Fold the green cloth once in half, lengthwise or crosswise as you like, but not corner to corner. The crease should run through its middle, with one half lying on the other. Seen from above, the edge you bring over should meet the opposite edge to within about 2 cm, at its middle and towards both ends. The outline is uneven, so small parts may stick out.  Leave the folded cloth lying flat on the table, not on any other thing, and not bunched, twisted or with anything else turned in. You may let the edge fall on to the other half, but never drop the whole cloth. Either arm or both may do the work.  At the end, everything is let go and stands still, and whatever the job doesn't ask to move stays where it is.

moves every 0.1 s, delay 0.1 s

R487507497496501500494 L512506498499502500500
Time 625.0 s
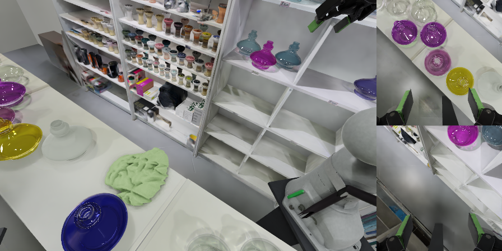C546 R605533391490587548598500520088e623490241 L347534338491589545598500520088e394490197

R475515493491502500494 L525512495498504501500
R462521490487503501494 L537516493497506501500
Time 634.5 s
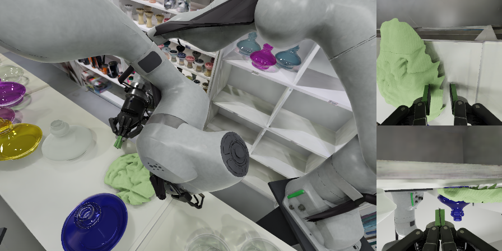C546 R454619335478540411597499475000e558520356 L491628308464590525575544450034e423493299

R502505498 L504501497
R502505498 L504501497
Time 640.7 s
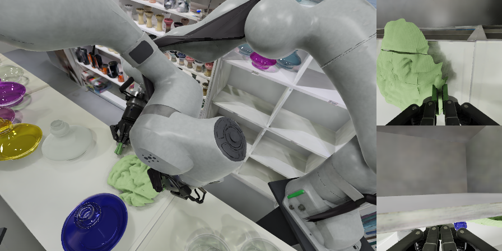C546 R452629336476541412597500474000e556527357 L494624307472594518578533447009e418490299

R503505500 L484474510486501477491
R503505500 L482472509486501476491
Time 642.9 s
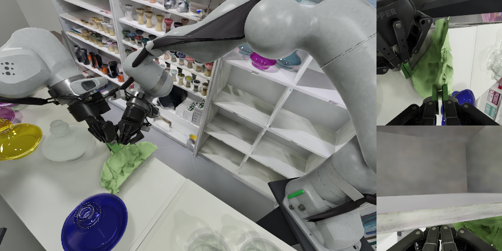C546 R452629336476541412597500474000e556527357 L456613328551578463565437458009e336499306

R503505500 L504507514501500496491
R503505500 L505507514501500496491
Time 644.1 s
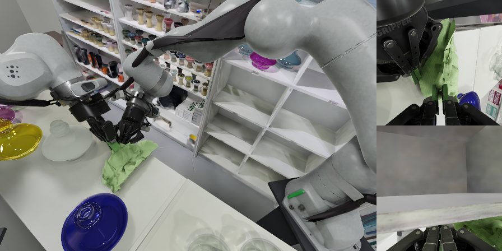C546 R452629336476541412597500474000e556527357 L455616332553576463563435457009e335504309

R503505500 L501501503
R503505500
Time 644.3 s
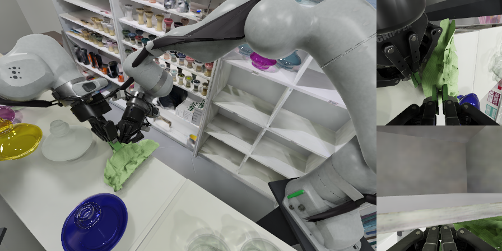C546 R452629336476541412597500474000e556527357 L456616332554575463562434457009e334505309

R503505500
R503505500
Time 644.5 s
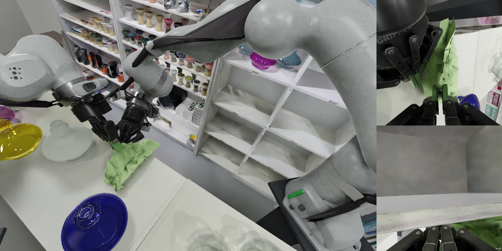C546 R452629336476541412597500474000e556527357 L456616333554575463562434457009e334505310

R503505500
R503505500 L498500499
R503505500 L498500499
R503505500 L498500499
R503505500 L498500499
R503505500 L498500499
R503505500 L497499499500500502514
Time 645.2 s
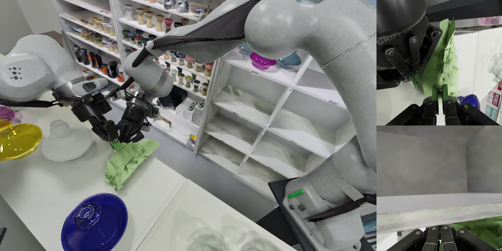C546 R452629336476541412597500474000e556527357 L456616333554575463562434457009e334505310

R503505500 L497499500500500502513
R503505500 L497498500500500502513
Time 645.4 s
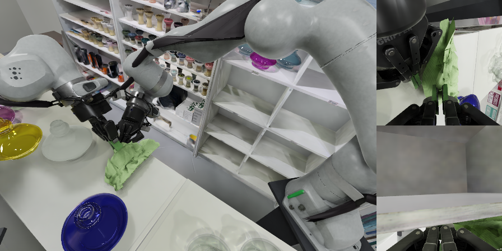C546 R452629336476541412597500474000e556527357 L456616333554575463562434457014e334505310

R503505500 L497497500
R503505500 L496488500504500507500
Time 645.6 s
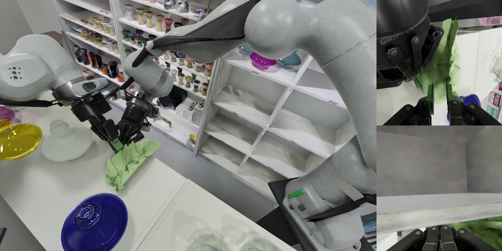C546 R452629336476541412597500474000e556527357 L456617333554576464562435457022e334505309

R503505500 L495478501508499514500
R503505500 L501473496512499520495
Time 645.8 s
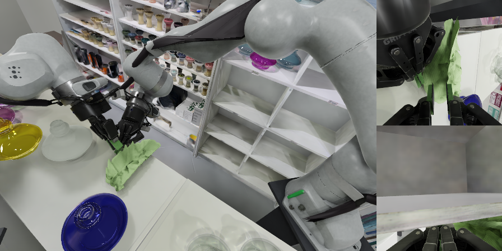C546 R452629336476541412597500474000e556527357 L456616334553577465564437456022e336503309

R503505500 L504474490515500524495
R503505500 L510483481516500527490
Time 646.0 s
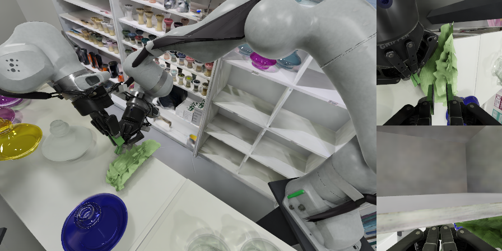C546 R452629336476541412597500474000e556527357 L458611334547583469568444453020e340496306

R503505500 L517491477516500528494
R503505500 L523500477517499527489
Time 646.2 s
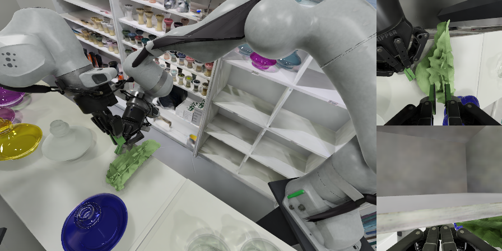C546 R452629336476541412597500474000e556527357 L460607331537590475574456449014e349487302

R503505500 L524503481516499524494
R503505500 L519504488514499519494
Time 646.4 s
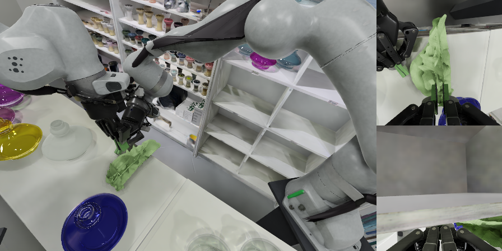C546 R452629336476541412597500474000e556527357 L464607326525595482578469446009e361479298

R503505500 L516504495511498514494e562478470
R503505500 L513504501508498510494
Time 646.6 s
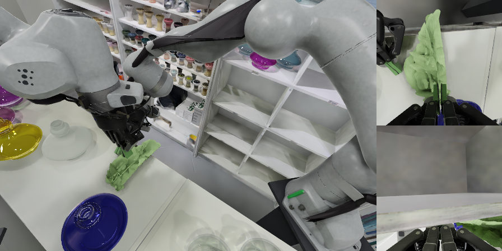C546 R452629336476541412597500474000e556527357 L468609322515598489580482443006e373474294

R503505500 L512504502505497508495
R503505500 L512503500503496506500
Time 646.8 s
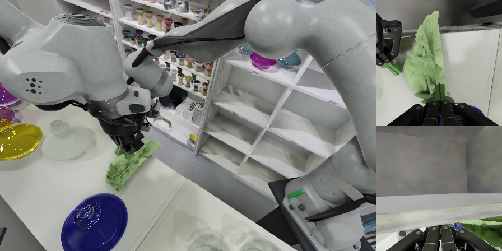C546 R452629336476541412597500474000e556527357 L469609322510599493580488442000e379472290

R503505500 L511502499502496505500
R503505500 L509502498501497505500
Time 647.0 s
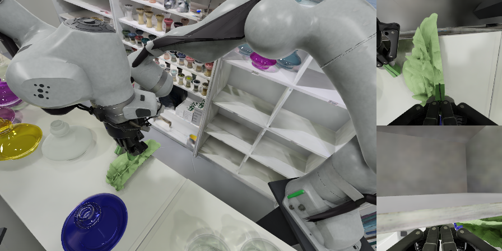C546 R452629336476541412597500474000e556527357 L471610321507600497581492442000e384472289

R503505500 L507502498501497505500
R503505500 L505503498501498506500
